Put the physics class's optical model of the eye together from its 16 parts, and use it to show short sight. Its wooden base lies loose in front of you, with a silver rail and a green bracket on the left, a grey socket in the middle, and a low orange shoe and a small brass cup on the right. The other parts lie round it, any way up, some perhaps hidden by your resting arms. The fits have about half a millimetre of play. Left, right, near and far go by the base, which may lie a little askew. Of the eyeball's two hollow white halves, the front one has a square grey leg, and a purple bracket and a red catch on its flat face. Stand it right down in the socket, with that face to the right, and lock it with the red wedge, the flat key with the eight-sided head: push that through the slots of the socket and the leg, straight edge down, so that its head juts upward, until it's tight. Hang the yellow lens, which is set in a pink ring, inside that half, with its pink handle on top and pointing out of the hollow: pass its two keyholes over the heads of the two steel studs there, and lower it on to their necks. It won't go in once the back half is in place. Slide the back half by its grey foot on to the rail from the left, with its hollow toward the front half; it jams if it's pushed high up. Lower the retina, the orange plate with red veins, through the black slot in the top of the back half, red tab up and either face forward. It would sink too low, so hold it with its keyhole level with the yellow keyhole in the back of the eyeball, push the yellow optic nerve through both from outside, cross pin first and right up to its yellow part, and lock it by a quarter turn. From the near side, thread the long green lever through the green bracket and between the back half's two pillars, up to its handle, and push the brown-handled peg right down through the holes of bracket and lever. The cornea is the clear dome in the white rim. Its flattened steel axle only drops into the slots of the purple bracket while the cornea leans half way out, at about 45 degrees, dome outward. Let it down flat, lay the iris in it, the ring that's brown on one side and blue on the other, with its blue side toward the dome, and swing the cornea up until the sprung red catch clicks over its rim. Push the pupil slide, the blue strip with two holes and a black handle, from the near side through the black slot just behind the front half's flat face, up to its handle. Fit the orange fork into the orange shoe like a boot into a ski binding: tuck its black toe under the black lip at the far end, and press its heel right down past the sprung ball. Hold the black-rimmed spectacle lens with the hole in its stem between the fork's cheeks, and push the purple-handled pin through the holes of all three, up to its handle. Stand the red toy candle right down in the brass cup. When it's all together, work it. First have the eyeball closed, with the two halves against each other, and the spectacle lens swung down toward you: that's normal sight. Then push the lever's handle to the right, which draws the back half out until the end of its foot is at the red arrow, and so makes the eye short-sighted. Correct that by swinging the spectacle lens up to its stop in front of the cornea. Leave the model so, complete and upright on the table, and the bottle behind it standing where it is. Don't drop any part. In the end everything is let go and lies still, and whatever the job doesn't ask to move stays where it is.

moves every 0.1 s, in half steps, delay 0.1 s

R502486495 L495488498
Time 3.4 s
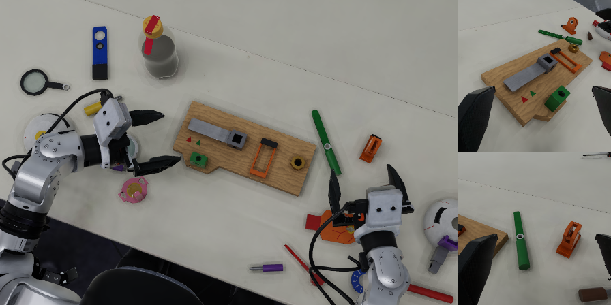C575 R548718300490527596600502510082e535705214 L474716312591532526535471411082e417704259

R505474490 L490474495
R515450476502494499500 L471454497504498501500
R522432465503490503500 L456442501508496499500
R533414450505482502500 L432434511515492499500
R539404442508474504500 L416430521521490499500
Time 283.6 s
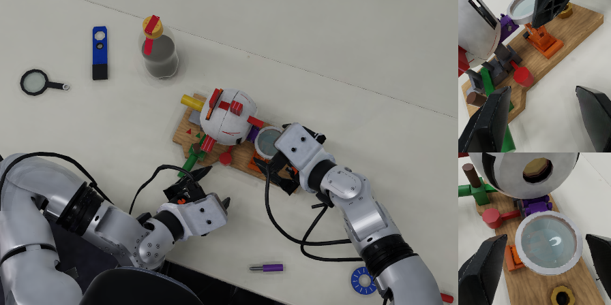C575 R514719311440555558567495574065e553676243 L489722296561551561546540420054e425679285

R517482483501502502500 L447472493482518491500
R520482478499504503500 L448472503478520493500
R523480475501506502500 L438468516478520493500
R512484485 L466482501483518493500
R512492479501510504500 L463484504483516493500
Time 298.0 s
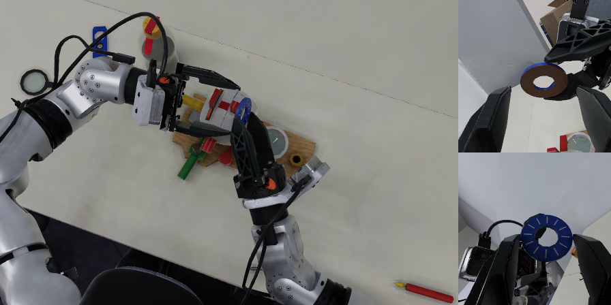C575 R502675308474466590540582542042e546695236 L499675309596498472477552418054e426669289

L513500495
L508502497
L503502497
L503500497
L503500497
hold
L502500499500502500460
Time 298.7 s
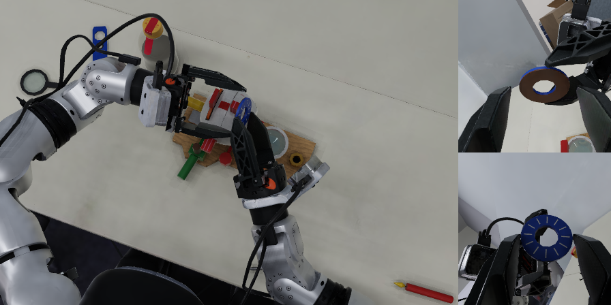C575 R502675308474466590540582542042e546695236 L501675308596498472477553418054e427669289

L502500499500502500460
L501500497500502500460
L501498497499500498472
L500498500499500498492
hold
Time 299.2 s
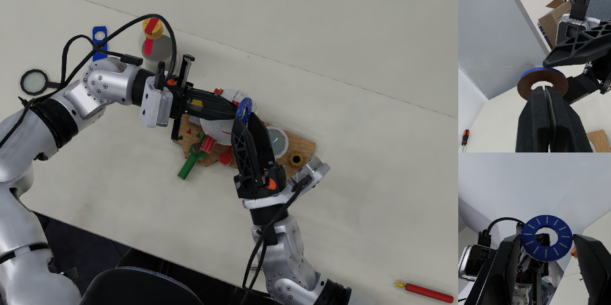C575 R502675308475466591540582542042e546695236 L501675308596498471477552418000e428669289

L500500500
L500500500
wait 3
L500502500500500500540
L500502500501500502540
L499502498501502502540
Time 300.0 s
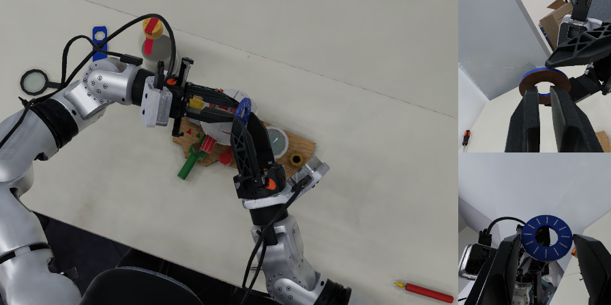C575 R502675307475465590540581542042e546695236 L501676308596498472477552418029e428670289

L501500497500500500530
L500498500500500500516
L500498500500500500506
hold
hold
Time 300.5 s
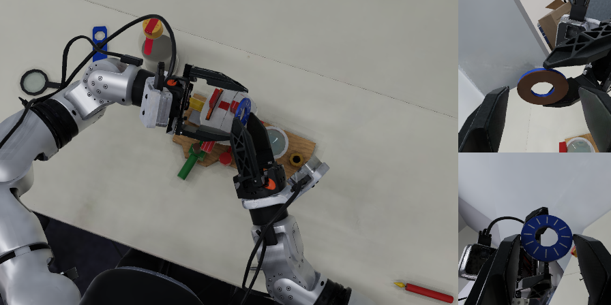C575 R502676307474466590540582542042e546695236 L501676308596498471476552418058e428670289

hold
L489500504
L479500507
L475498509
L482500509
L484500508
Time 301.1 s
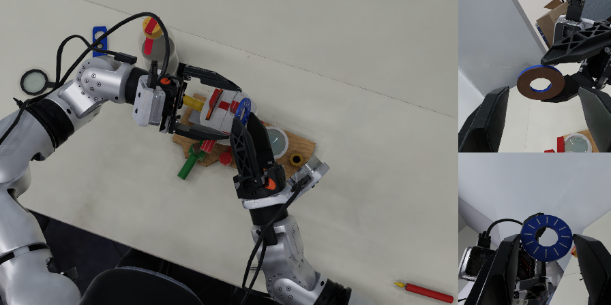C575 R502676308474466590540582542042e546695236 L498675308595498470475552419058e427670289

L484502508
L482500509
L479500507
L479500507
L486502507
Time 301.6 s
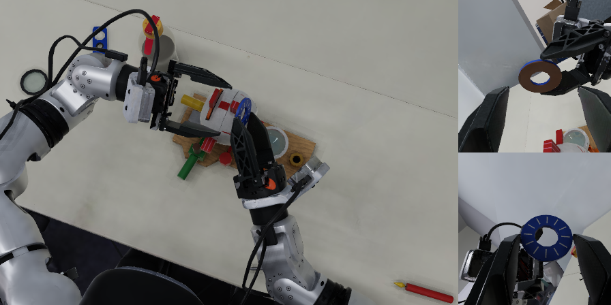C575 R502675308474466590540582542042e546695236 L495676309595498470475552419057e426670288

L493502505
L495500504
hold
hold
hold
hold
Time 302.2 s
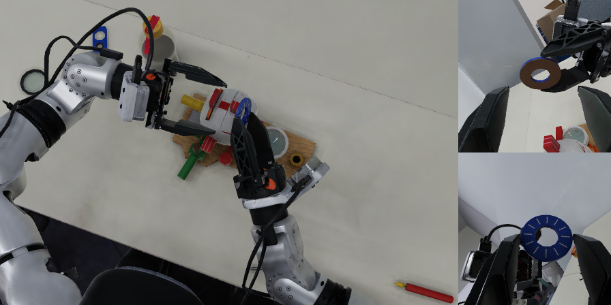C575 R502675308474466590540582542042e546695236 L494676310595498470476552418057e425670288

hold
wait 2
L512502498
L522502496
L527504493500498500500
L525504491
